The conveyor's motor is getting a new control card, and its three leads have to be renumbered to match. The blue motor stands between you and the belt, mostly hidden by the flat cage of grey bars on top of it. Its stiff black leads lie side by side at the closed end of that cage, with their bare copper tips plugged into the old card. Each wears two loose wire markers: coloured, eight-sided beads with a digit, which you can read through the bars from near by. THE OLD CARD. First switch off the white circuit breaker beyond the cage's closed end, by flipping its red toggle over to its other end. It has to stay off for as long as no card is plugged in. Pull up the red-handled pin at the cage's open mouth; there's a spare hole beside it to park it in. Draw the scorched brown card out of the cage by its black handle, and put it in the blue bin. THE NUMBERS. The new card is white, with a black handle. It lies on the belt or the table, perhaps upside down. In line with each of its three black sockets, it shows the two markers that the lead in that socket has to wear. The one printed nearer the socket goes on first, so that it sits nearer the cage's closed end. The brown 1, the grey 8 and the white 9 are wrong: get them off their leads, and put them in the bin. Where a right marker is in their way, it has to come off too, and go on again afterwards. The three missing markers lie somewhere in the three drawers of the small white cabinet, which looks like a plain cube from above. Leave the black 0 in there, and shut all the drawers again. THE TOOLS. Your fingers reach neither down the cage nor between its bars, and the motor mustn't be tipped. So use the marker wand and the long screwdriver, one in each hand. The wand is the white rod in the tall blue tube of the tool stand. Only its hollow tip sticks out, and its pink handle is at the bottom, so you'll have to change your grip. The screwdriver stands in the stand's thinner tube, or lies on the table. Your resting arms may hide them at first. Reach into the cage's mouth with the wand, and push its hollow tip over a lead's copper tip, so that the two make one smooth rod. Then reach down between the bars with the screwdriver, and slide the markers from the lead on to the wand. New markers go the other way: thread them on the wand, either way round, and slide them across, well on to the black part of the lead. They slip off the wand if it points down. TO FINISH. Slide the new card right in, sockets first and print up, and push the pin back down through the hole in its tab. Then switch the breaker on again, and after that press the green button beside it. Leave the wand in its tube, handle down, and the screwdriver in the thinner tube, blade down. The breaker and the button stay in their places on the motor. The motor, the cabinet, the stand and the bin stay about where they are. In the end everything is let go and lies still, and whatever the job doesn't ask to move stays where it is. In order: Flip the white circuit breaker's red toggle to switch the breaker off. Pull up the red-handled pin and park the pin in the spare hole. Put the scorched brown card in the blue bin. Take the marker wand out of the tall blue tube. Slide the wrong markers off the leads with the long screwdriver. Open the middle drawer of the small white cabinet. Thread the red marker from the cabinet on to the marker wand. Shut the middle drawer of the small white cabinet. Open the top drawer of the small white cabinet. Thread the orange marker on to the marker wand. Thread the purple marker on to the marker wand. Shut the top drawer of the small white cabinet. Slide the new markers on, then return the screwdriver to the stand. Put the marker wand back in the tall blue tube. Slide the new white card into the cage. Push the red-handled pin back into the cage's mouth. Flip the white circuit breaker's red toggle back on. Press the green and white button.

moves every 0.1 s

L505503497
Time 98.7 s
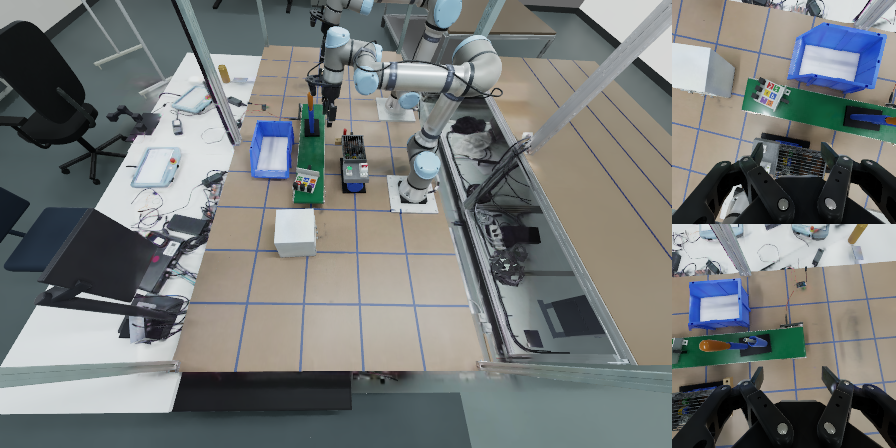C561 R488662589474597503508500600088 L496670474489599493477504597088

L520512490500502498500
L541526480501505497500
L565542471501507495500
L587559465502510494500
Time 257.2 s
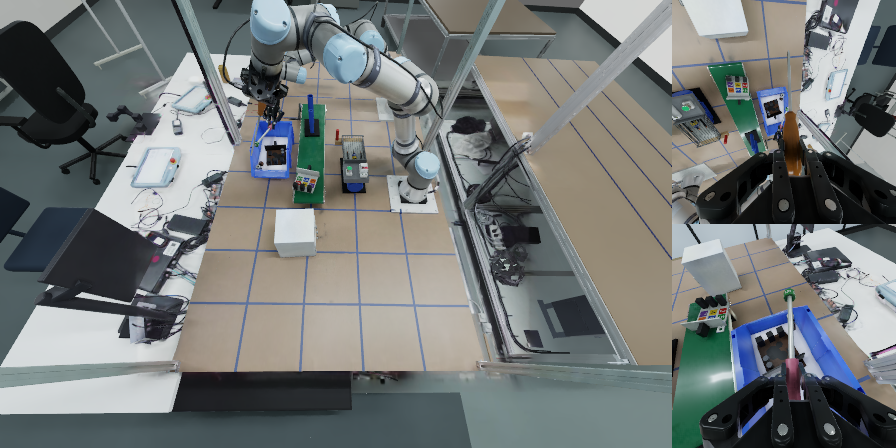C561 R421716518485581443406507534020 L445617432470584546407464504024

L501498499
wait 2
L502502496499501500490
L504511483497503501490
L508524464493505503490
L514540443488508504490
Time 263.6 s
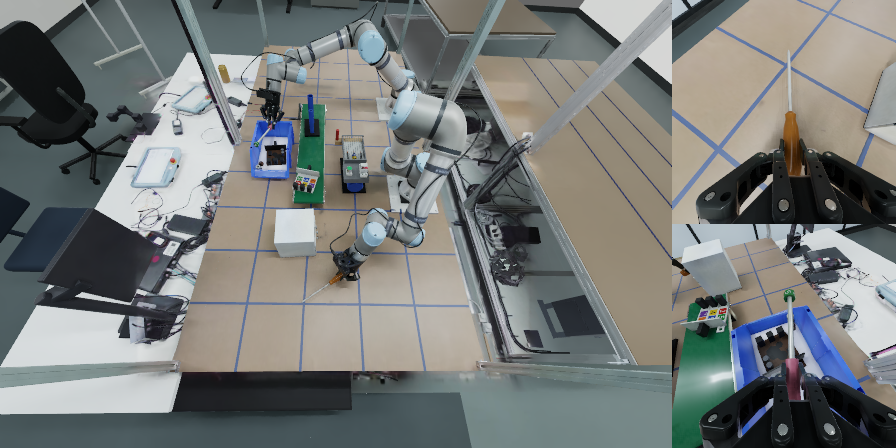C561 R421716518485581443406507534020 L514749323467591477444500583024

L500520501
L499515501
L499510501
L499506500500500500524
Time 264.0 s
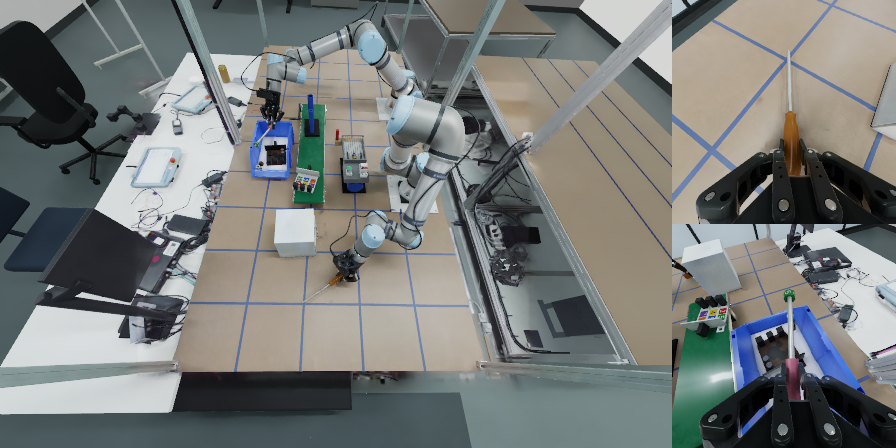C561 R421716518485581443406507534020 L514753323467591477444500583024

L499503500500500500524
L499501500500500500524
L500500500500500500524
L500500500500500500521
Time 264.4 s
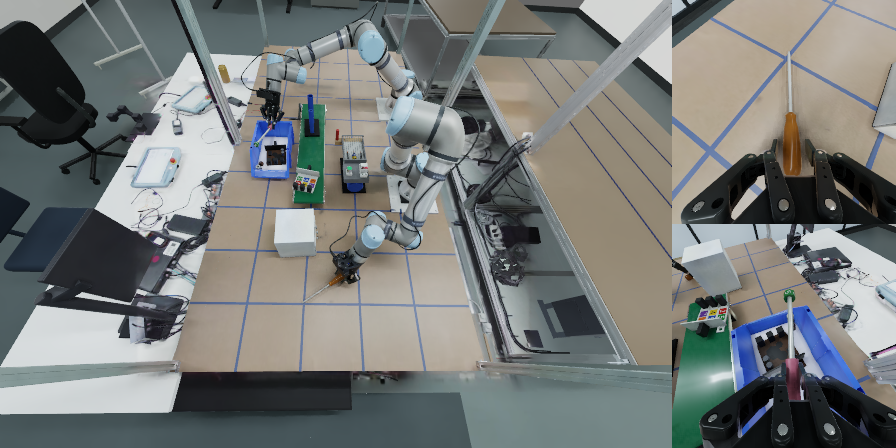C561 R421716518485581443406507534020 L514753323467591477444500583046

hold
hold
hold
hold
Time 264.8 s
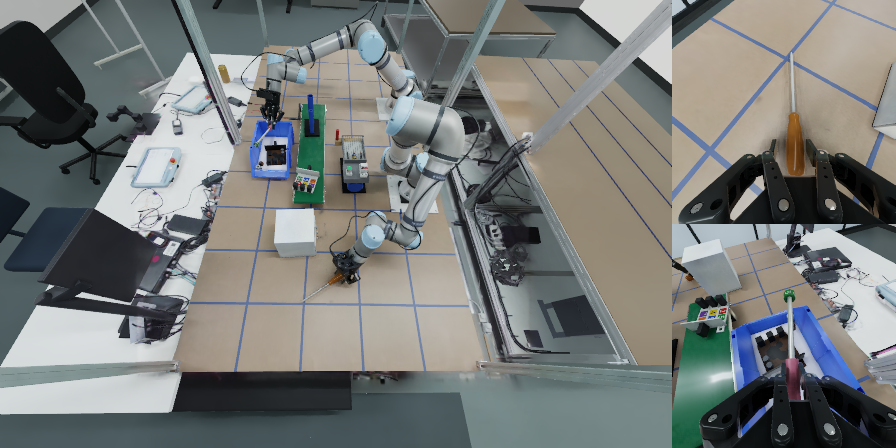C561 R421716518485581443406507534020 L514753323467591477444500583049

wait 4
L505485504
L510470508500501501500
L510468510499503502483
L509470512499506503483
L505479510499507504483
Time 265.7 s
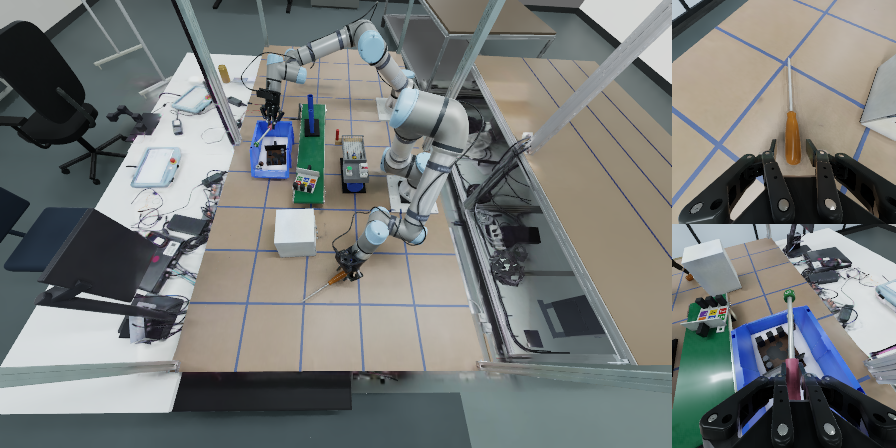C561 R421716518485581443406507534020 L516747325465591478446500584042

L502487508499507504490
L501492506499507504495
L500495505499506503500
L499496505499506503500
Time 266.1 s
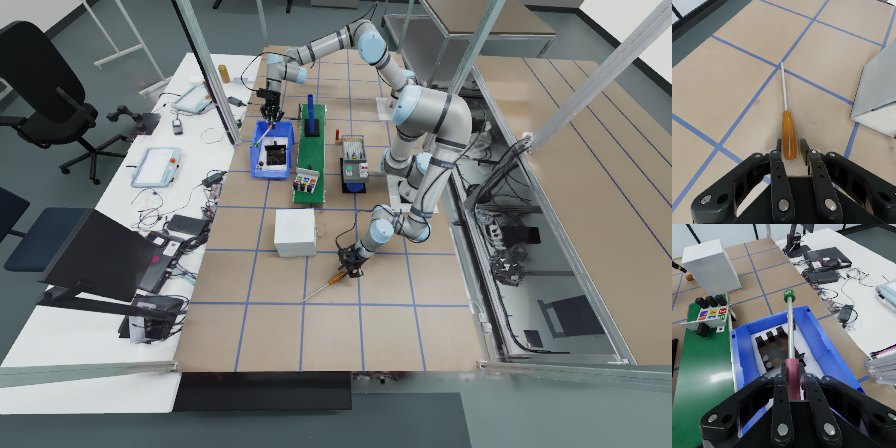C561 R421716518485581443406507534020 L517745327461590479451498587032

L499497504498506503500
L499497503499504502500
L499498502499503502500
L499498501
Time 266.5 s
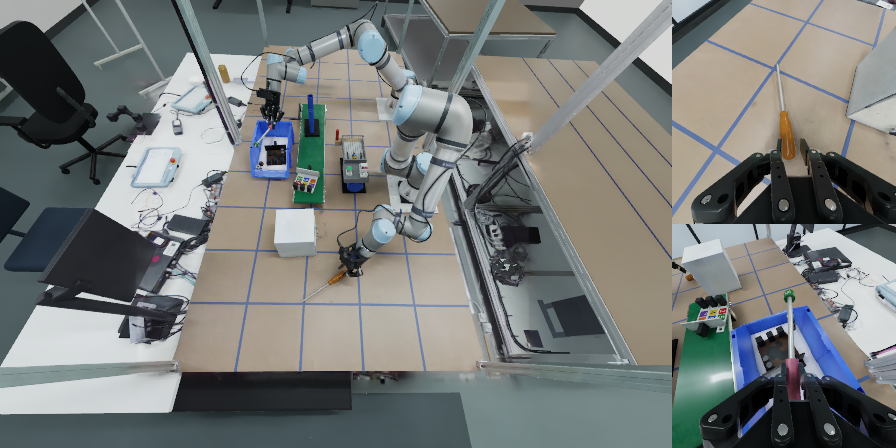C561 R421716518485581443406507534020 L516744328459589480454498589031

hold
hold
hold
L484498526498507504500
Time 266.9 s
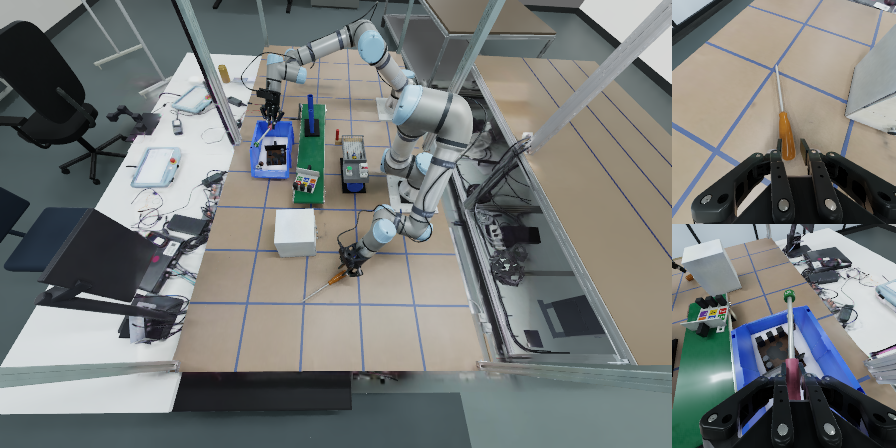C561 R421716518485581443406507534020 L516744328458588480455498589031

L454496586496523511500
L432490647493539519500
L439490636494536517500
L456491606495528514500
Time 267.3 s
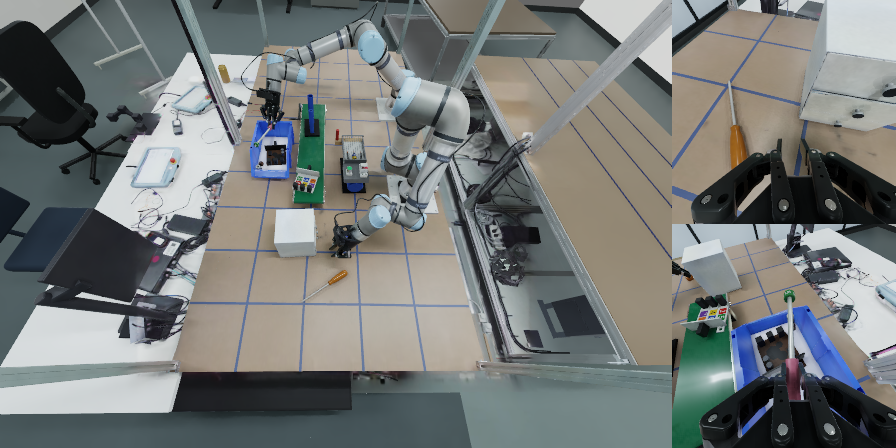C561 R421716518485581443406507534020 L505743349446583487473498596031

L468490594496524512500
L480493563497516508500
L487496543498511506500
L493498526499506503500
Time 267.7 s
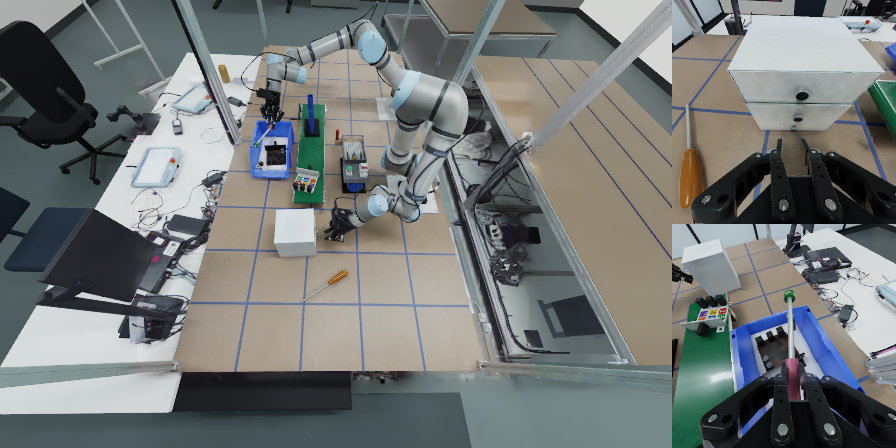C561 R421716518485581443406507534020 L498741370437577495492500600031

L496499513500503502500
L498500506
L499500503
hold
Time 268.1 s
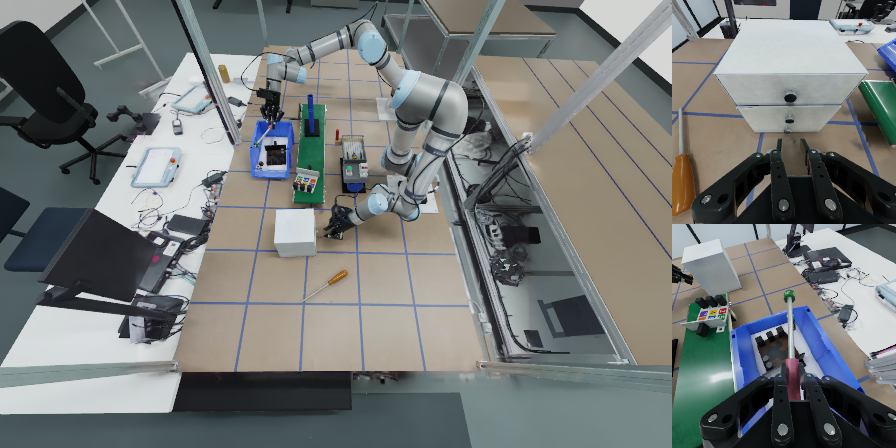C561 R421716518485581443406507534020 L497740372435576496494500600031

hold
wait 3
R511496488
R540486458500497501490
R585472419500494503490
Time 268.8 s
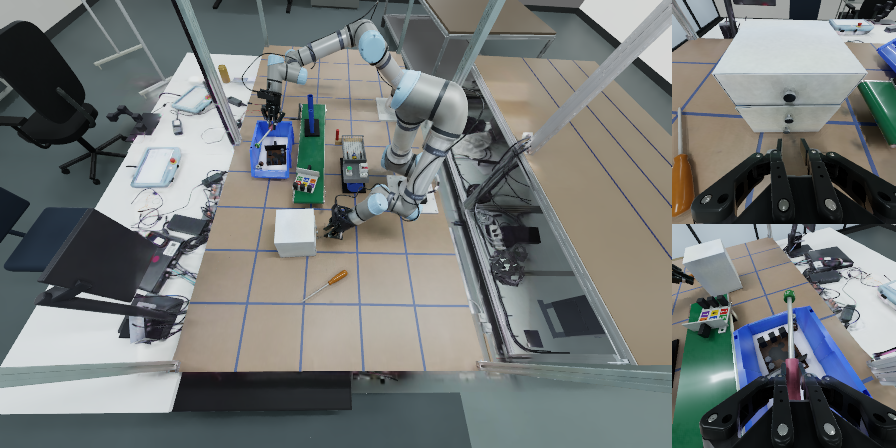C561 R424715515486581443406507534020 L497740373435576496494500600031

R580471424500494503490
R623461399500491504490
R599469423500493503490
R640461407499491504490
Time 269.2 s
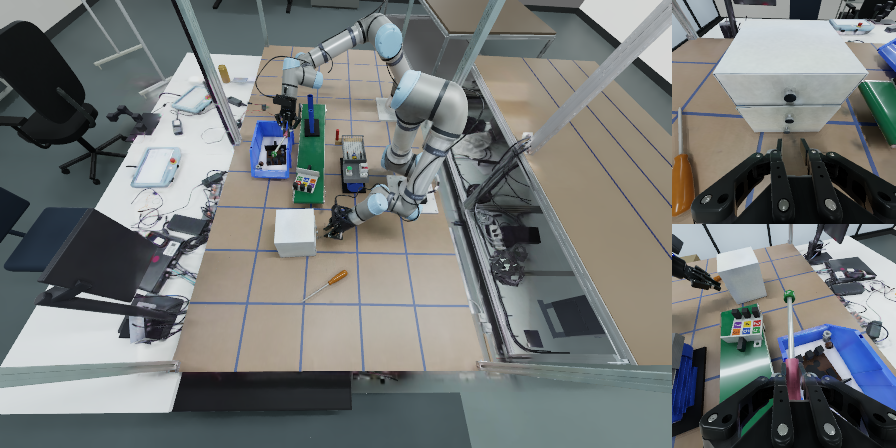C561 R448707493487581442404505528020 L497740372435576496494500600031

R612470430499493503490
R585477449499495502490
R617472443498493503490
R591479458499495502490
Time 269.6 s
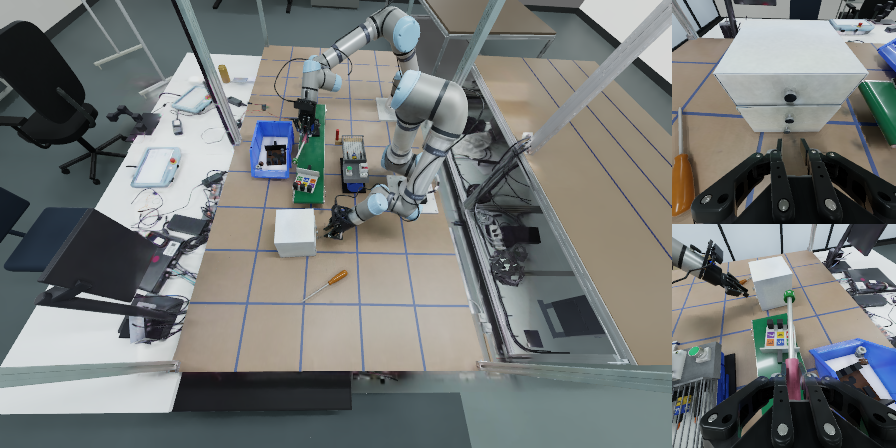C561 R474701478489580441403503523020 L497740372435576496494500600031

R628473449498493503490
R601478463498495503490
R615477464498494503490
R600481473498495502490
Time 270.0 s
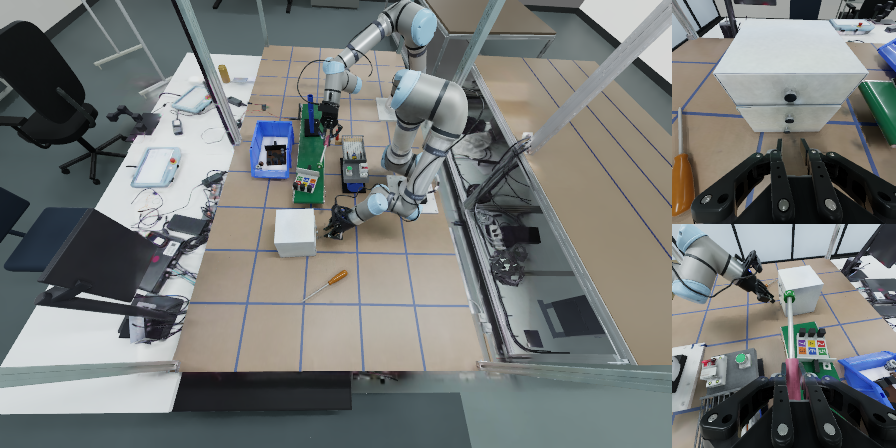C561 R500695467490579439402501518020 L497740372435576496494500600031

R575486481498496501490
R549490489499497501490
R527494494
R514497497
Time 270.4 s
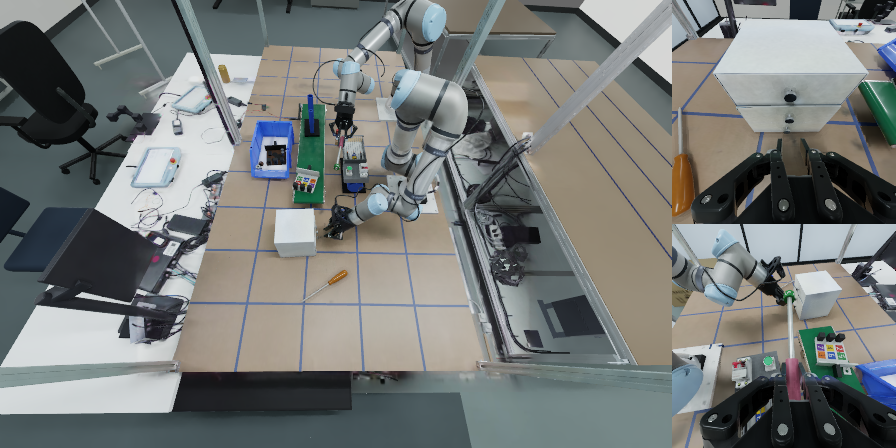C561 R515693464491578438401500515020 L497740372435576496494500600031

R507498499
R503498500
R502498500
hold
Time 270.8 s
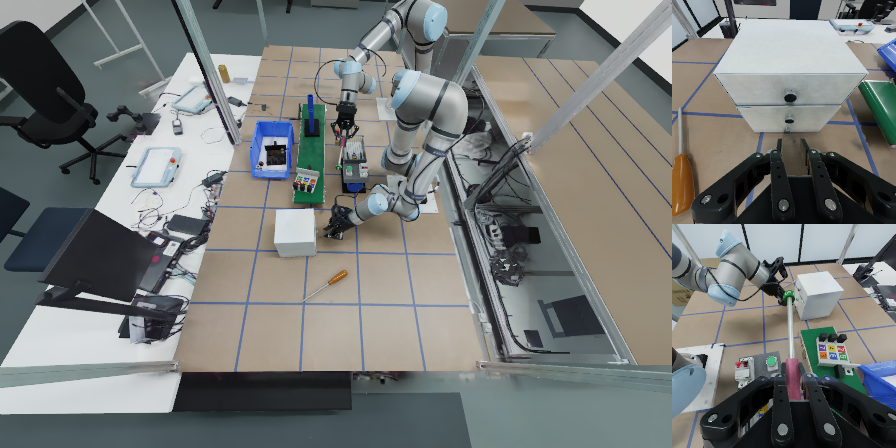C561 R516693464491578438401500515020 L497740372435576496494500600031

hold
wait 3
L497504499
L494508498
L492511498
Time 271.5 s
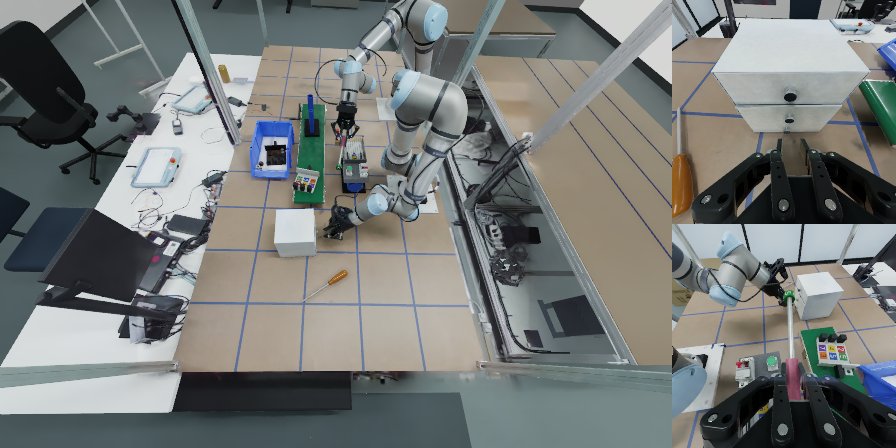C561 R516692464491578438401500515020 L497741372435576497494500600031

L491512497
L491512497
L491511497
L492511497
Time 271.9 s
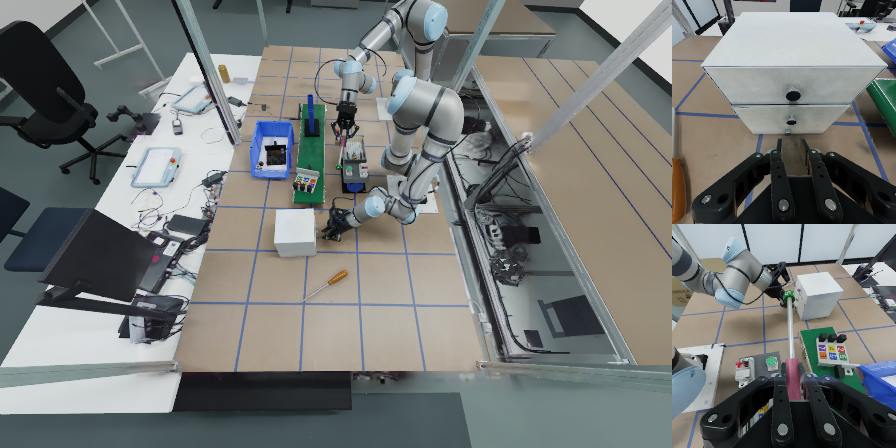C561 R516692464491578438401500515020 L495744372435576497494500600031

L492510498
L493509498
L493508498
L495506498
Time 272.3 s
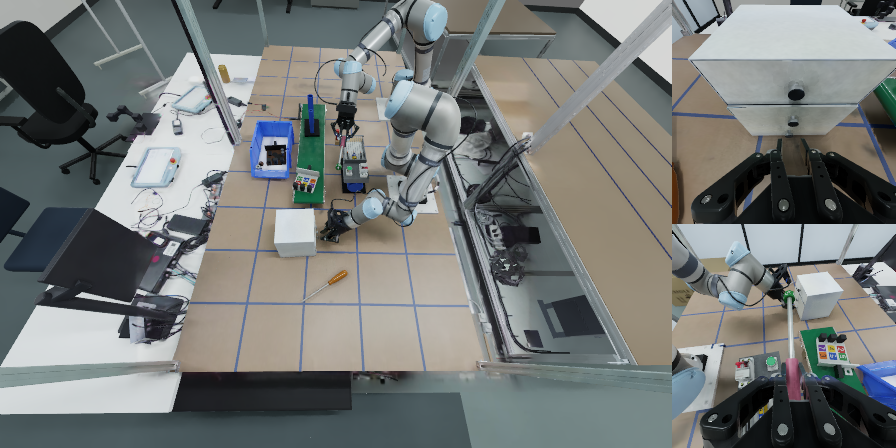C561 R516692464491578438401500515020 L493746371435576497494500600031

L495505498
L496505499
L496505499
L496505499
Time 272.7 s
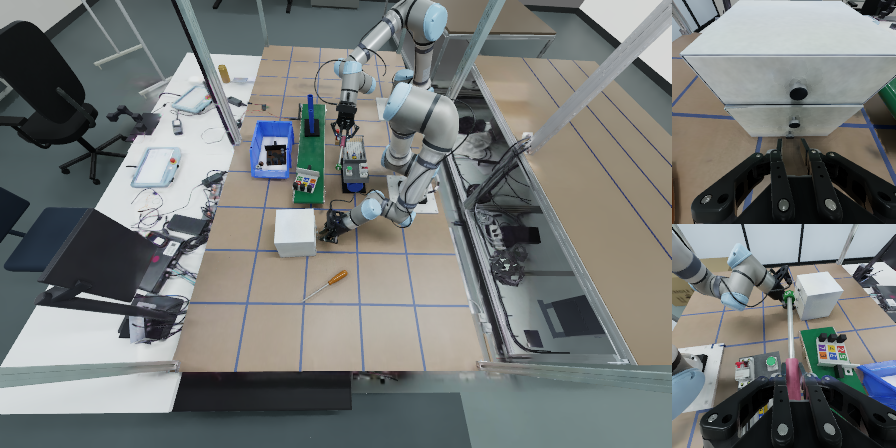C561 R516692464491578438401500515020 L492748371435576497494500600031

L496504499
L496504499
L496503499
L497503499
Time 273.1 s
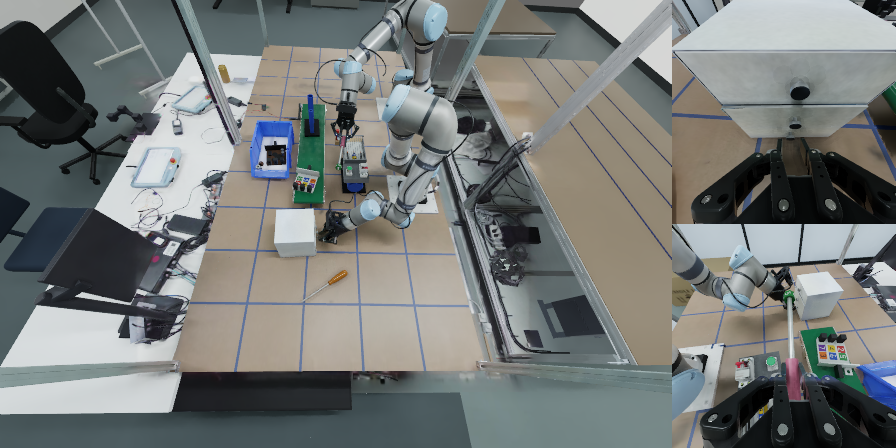C561 R516692464491578438401500515020 L491749371435576497494500600031

L497503499
L497503499
L497503500
L497503500
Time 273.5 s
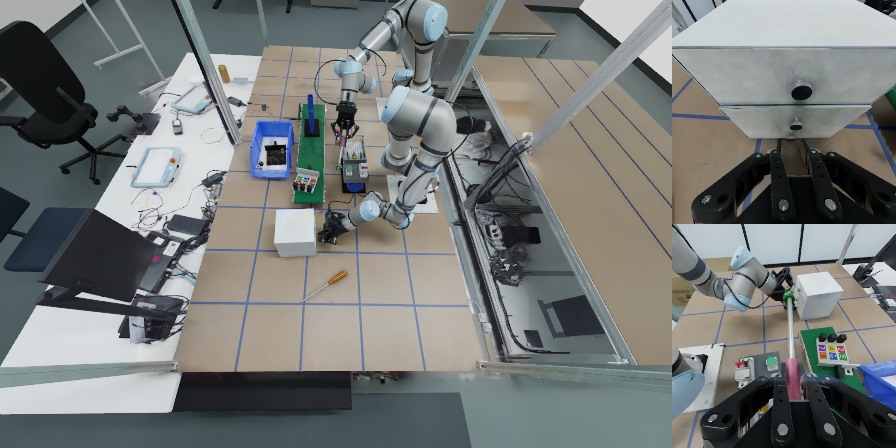C561 R516692464491578438401500515020 L491749371435576497494500600031

L497503500
L497503499
L497503499
L497502499
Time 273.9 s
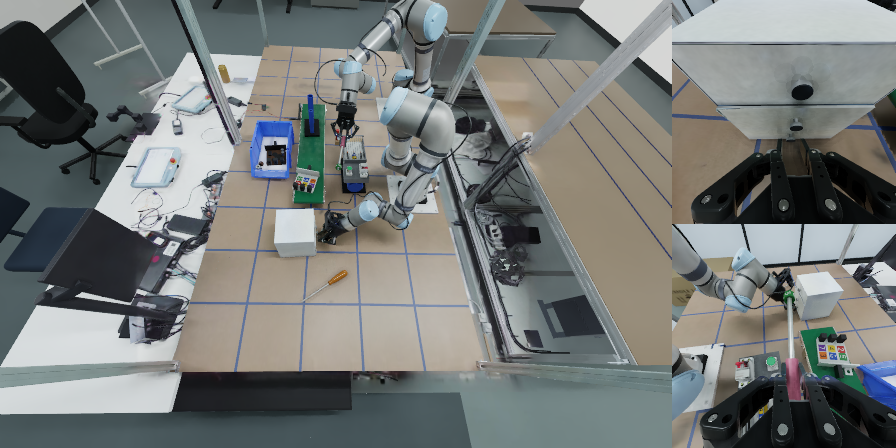C561 R516692464491578438401500515020 L490750371435576497494500600031

L498502500
L498501500
L499501500500500500468
L499500500500500500468
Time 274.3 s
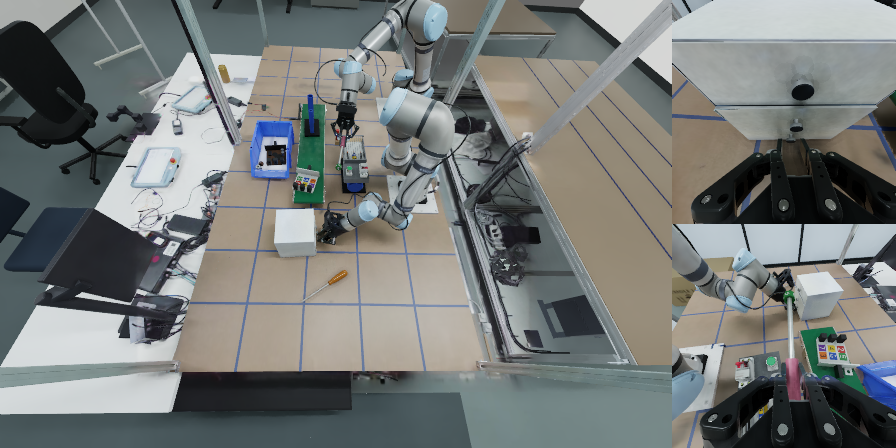C561 R516692464491578438401500515020 L490750371435576497494500600031

L499500499500500500468
hold
L500500499500500500482
L500500500500500500485
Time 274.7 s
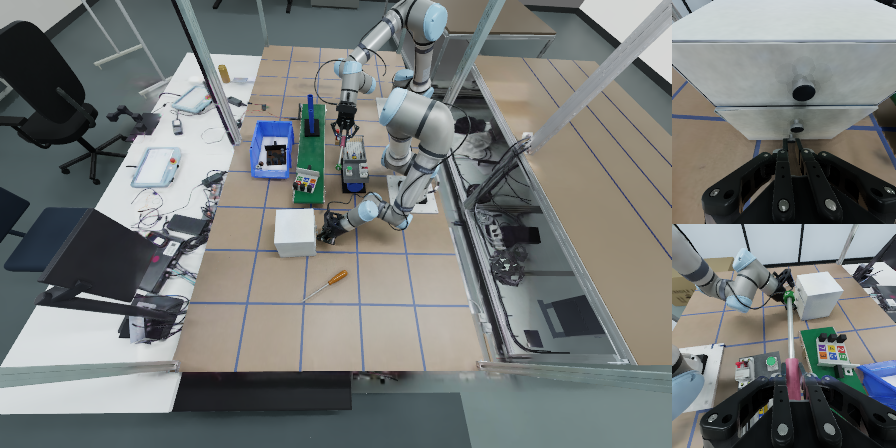C561 R516692464491578438401500515020 L489750371435576497494500600015

L500500500500500499485
L500500500500500499485
hold
hold
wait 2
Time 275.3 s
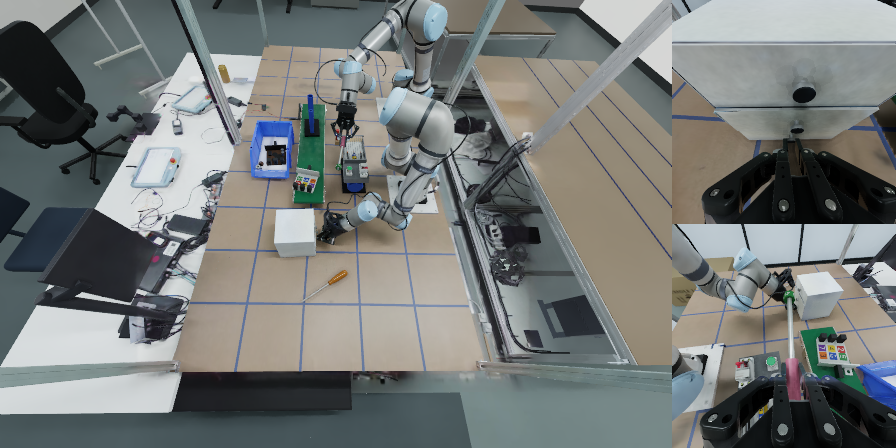C561 R516692464491578438401500515020 L489750371436577497494500600015

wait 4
L507500501
L513500501
L519500502
L523500502
L525500502
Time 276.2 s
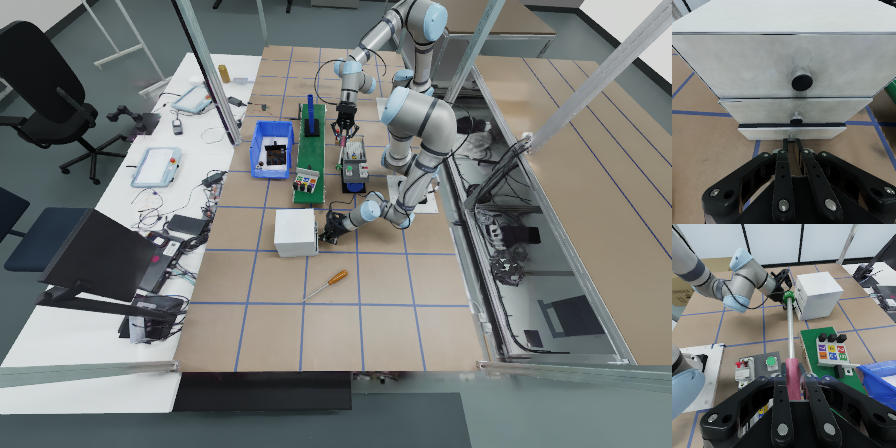C561 R516692464491578438401500515020 L493750371436577497494500600015

L525500502
L524500502
L524500502
L525500502
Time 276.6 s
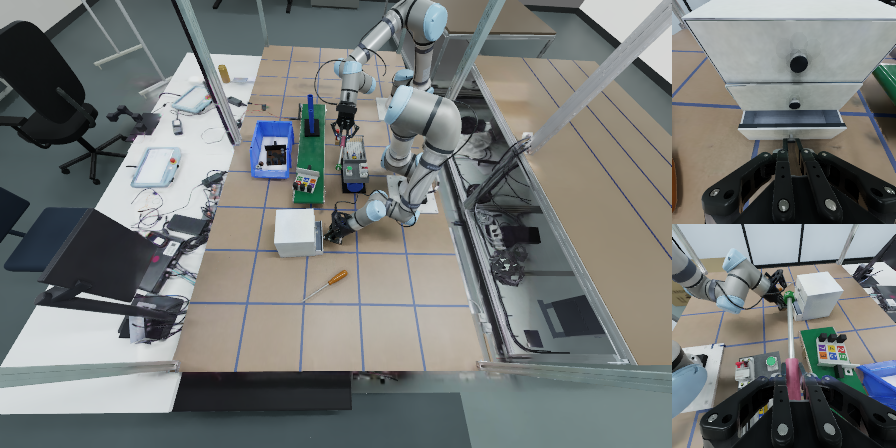C561 R516692464491578438401500515020 L498750371436577497494500600015

L525500502
L526500502
L526500502
L525500502
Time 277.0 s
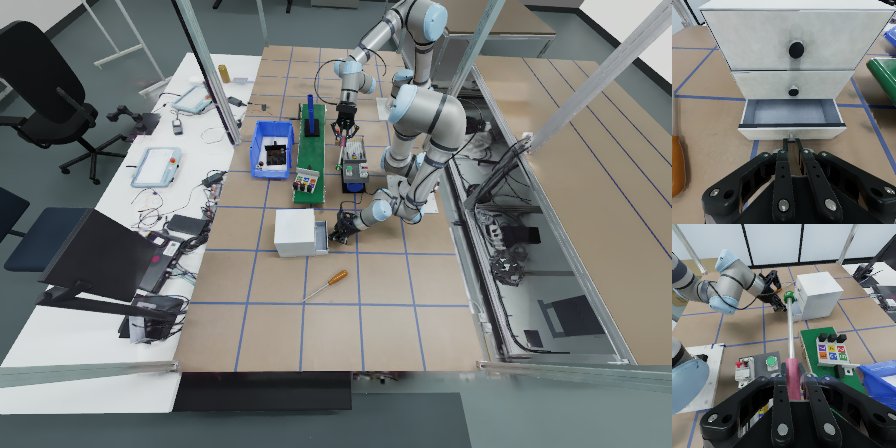C561 R516692464491578438401500515020 L504750372436577497494500600015

L523500502
L519500501
L517500501
L516499501
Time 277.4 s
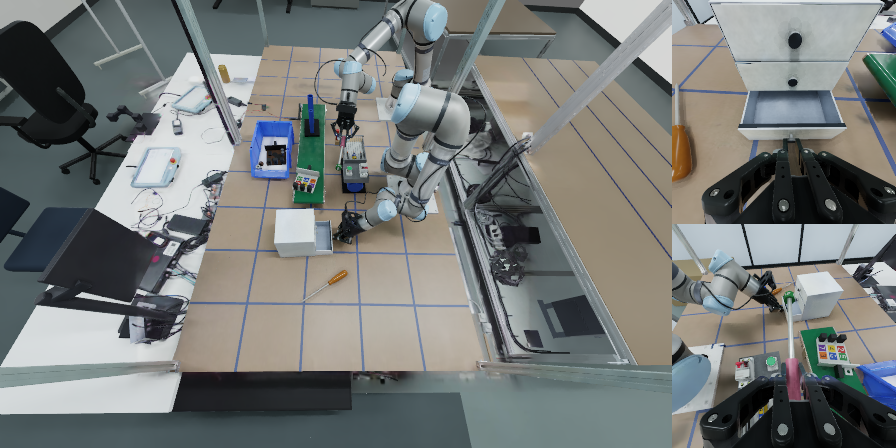C561 R516692464491578438401500515020 L509750372436577497494500600015

L515499501
L515499501
L514499501
L513499501
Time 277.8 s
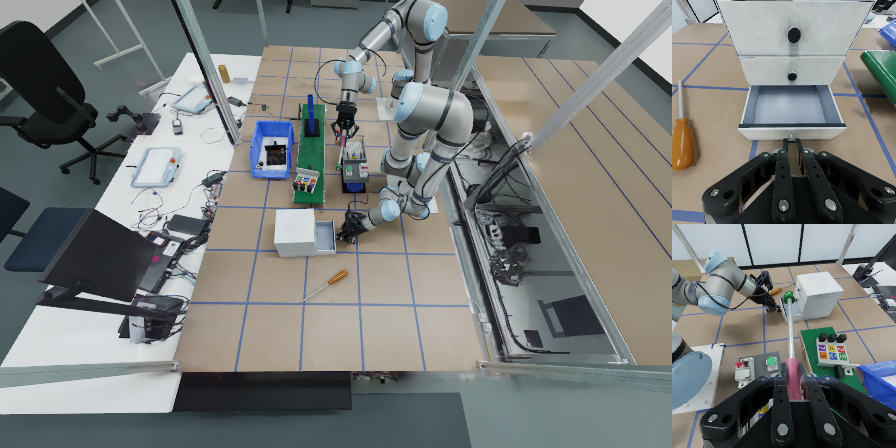C561 R516692464491578438401500515020 L512750372436577497494499600015

L512499501
L510500501
L509500501
L508500501
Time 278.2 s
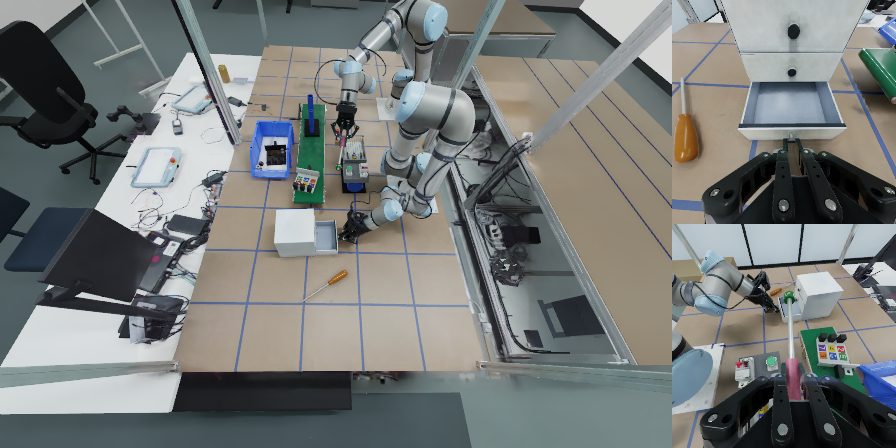C561 R516692464491578438401500515020 L515750372436577497494499600015

L508499501
L507499501
L507499501
L506499501
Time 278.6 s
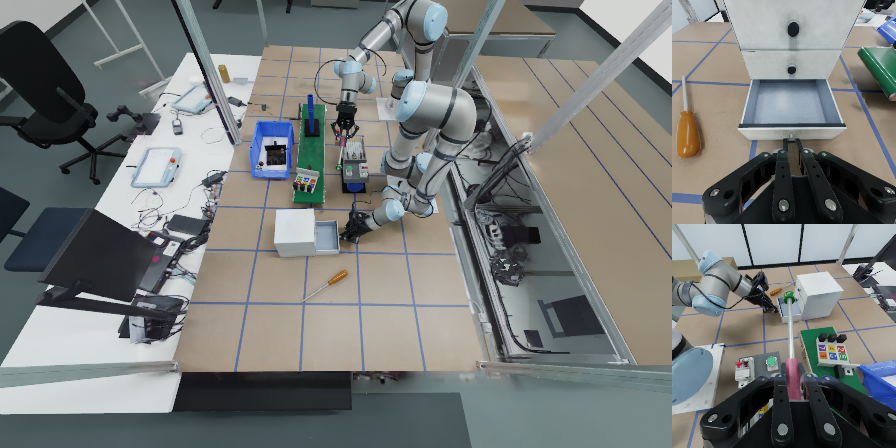C561 R516692464491578438401500515020 L517750372436577497494500600015

L505499500
L505500500
L505500500
L505500501
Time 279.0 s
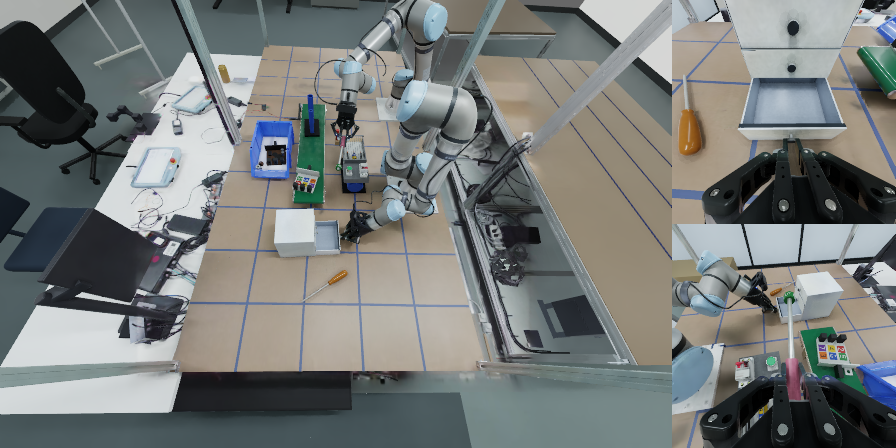C561 R516692464491578438401500515020 L518750372436577497494499600015

L505499501
L505499501
L505499501
L504499501
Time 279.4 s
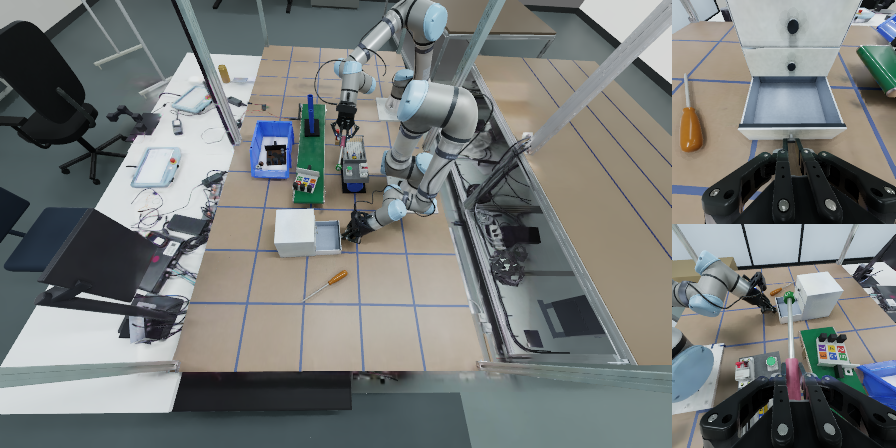C561 R516692464491578438401500515020 L519750372436577497494500600015

L504499501
L504499501
L503499501
hold
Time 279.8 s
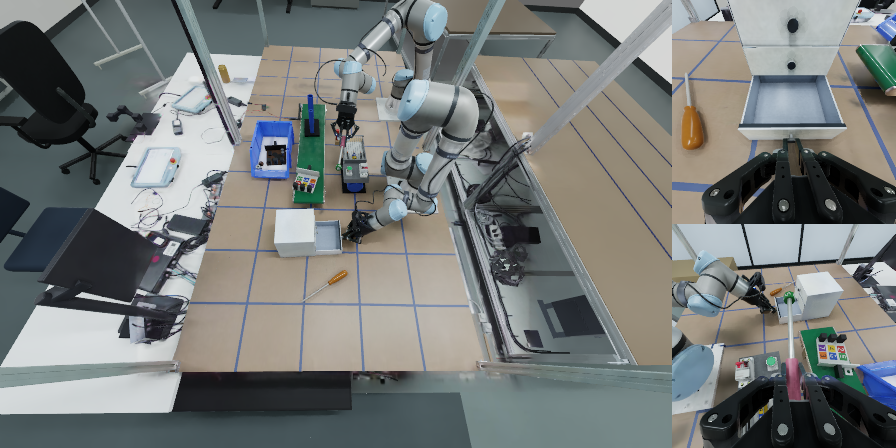C561 R516692464491578438401500515020 L520750372436577497494500600015

hold
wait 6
L494500499
L489501499
L484501498
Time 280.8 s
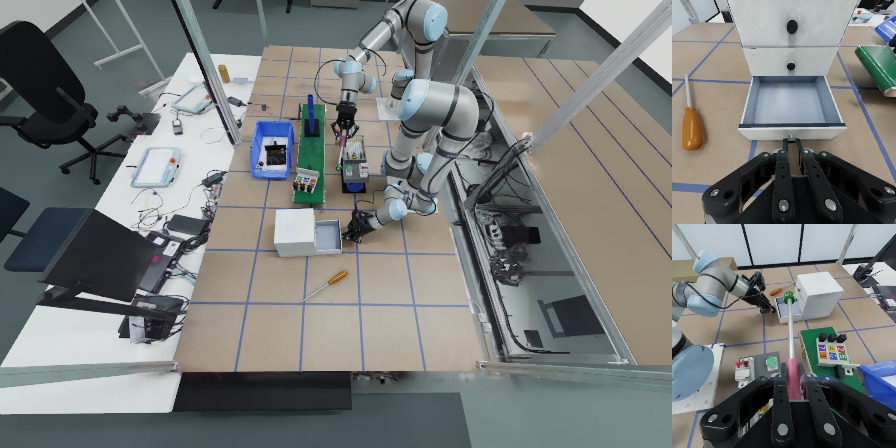C561 R516692464491578438401500515020 L519750373436577496494500600015

L481501498
L479501498
L478501498
L478501498
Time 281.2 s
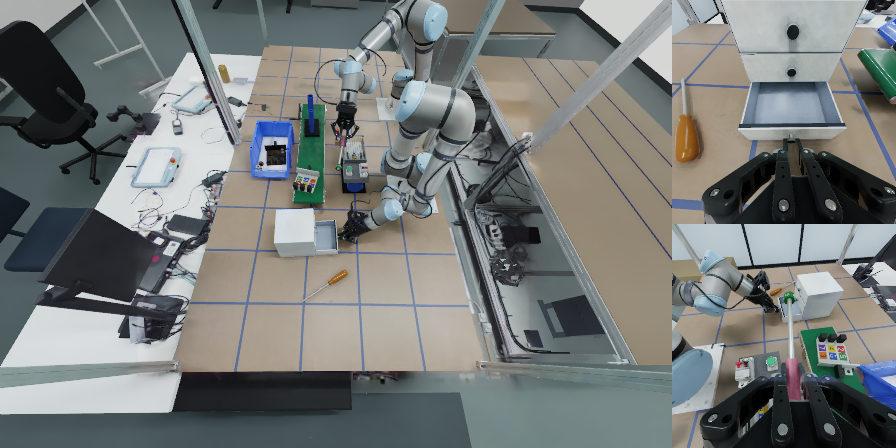C561 R516692464491578438401500515020 L515750372436577496494500600015

L478501498
L478502498
L478502498
L478502498
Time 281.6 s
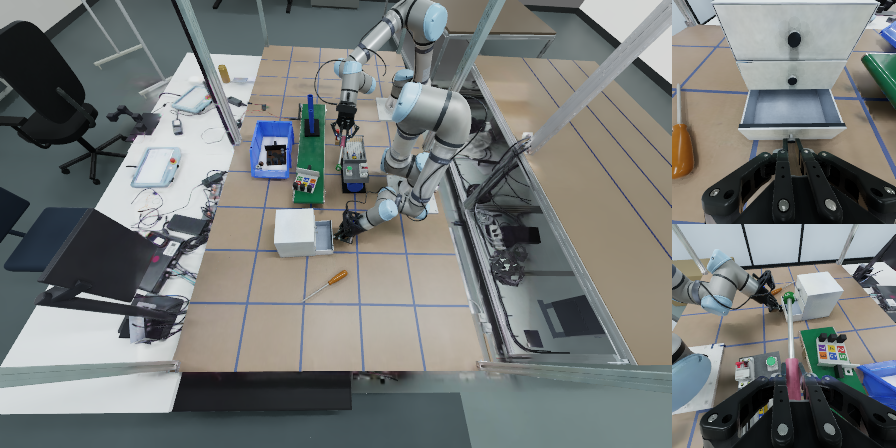C561 R516692464491578438401500515020 L509750372436577496494500600015

L478501498
L477501498
L477501498
L477501498
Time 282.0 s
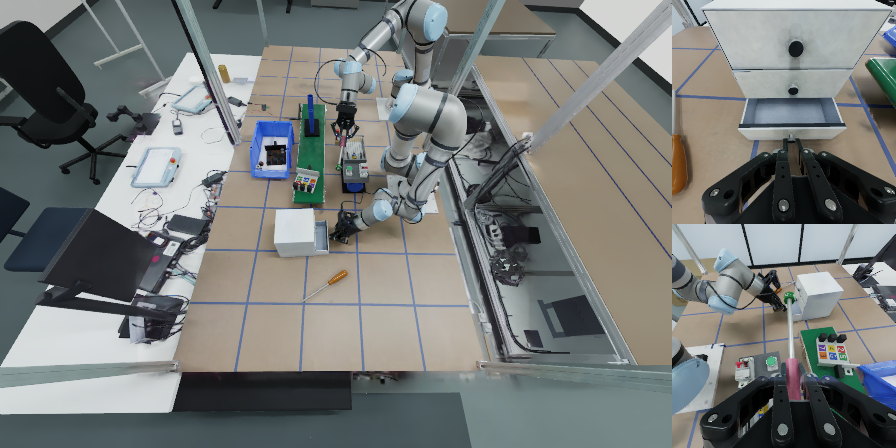C561 R516692464491578438401500515020 L504750372436577497494500600015

L478502498
L478502498
L478502498
L478502498
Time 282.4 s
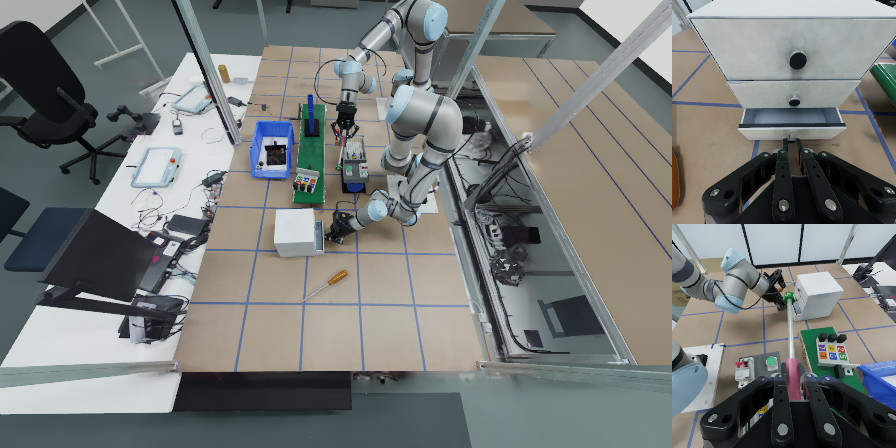C561 R516692464491578438401500515020 L498750371436577497494500600015

L477501499
L477501499
L477501499
L477501498
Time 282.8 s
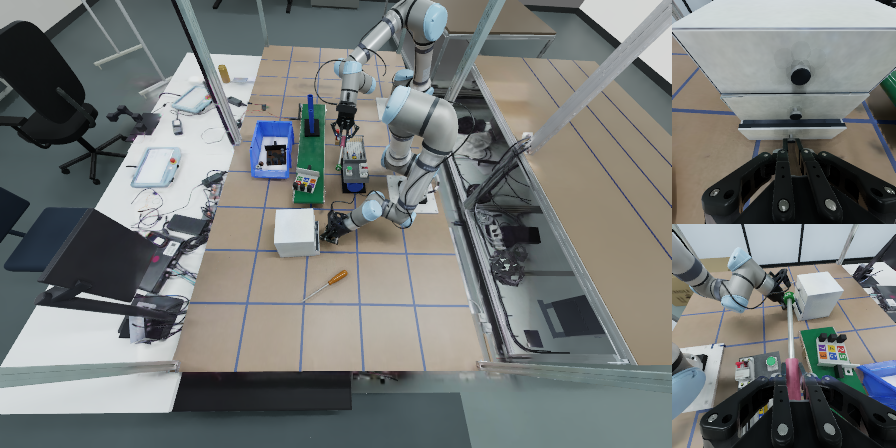C561 R516692464491578438401500515020 L493750371436577496494500600015

L478502498
L483502499
L488502499
L493501499500499500517
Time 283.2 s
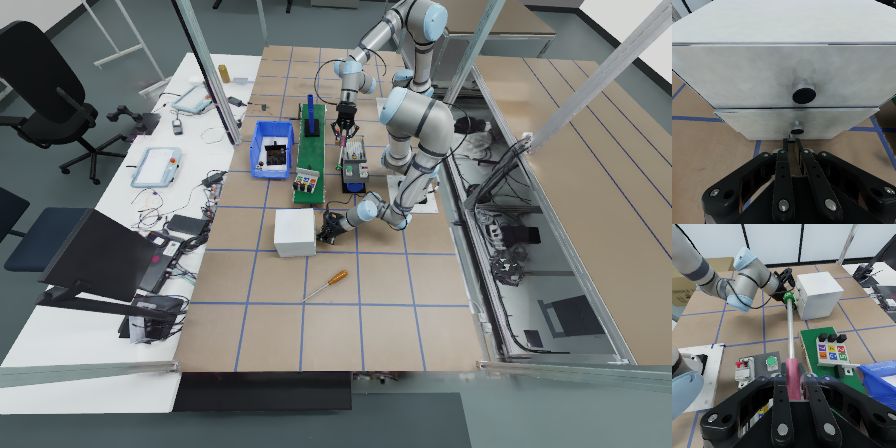C561 R516692464491578438401500515020 L489750371436577496494500600015

L496501500500499500517
L498501500500499500517
L499501499500500500517
L500502500500500500511
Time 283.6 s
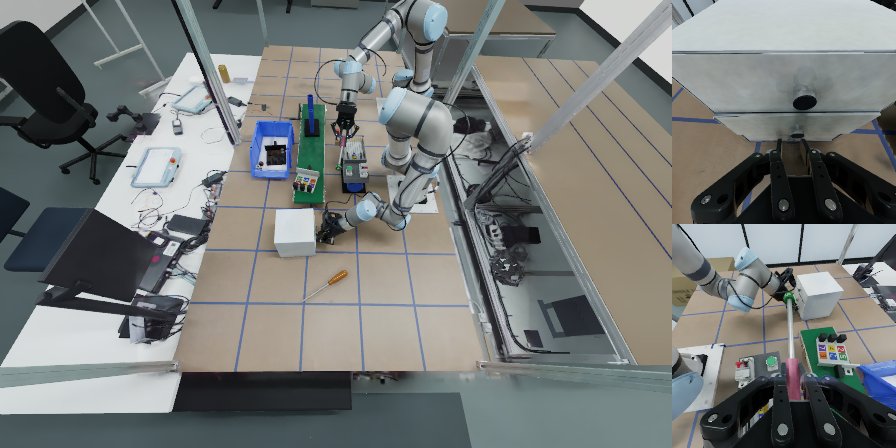C561 R516692464491578438401500515020 L488750371436577496494500600032

hold
hold
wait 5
L507492500
L513484500
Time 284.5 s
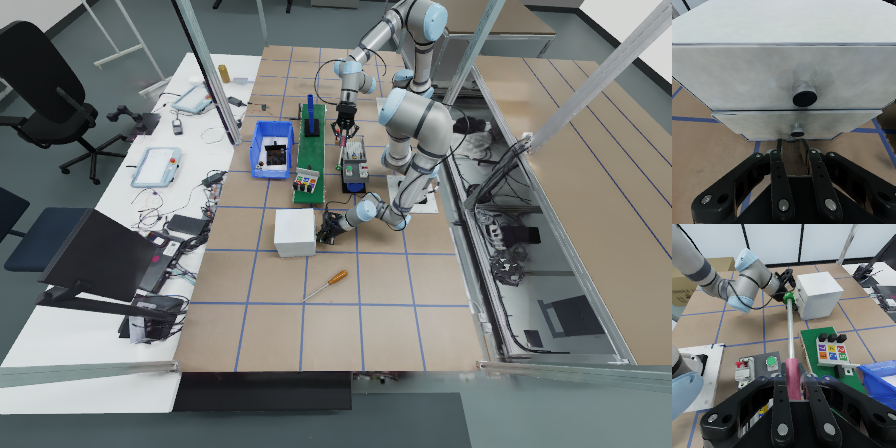C561 R516692464491578438401500515020 L488750371436577496494500600031

L514479500
L513477501
L509468501
L505459502
